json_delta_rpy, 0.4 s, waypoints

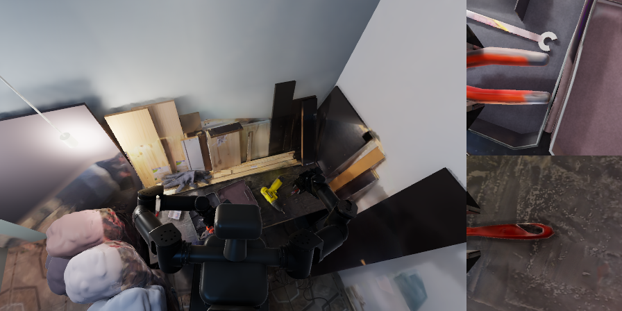R 457 -400 26, 0 1 -100, -83 -55 0, 38. L 210 112 35, 0 0 -100, -68 -73 -1, 50. Camera -95 18 1393, 50 0 -87, 3 -100 2

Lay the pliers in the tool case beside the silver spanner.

{"right": {"position": {"x": 2.4, "y": -2.0, "z": -5.6}, "rotation": {"roll": -0.2, "pitch": -0.2, "yaw": 0.1}, "grip": 0.36}, "left": {"position": {"x": -1.2, "y": 1.0, "z": -12.1}, "rotation": {"roll": 0.1, "pitch": 0.3, "yaw": 0.1}, "grip": 0.33}}
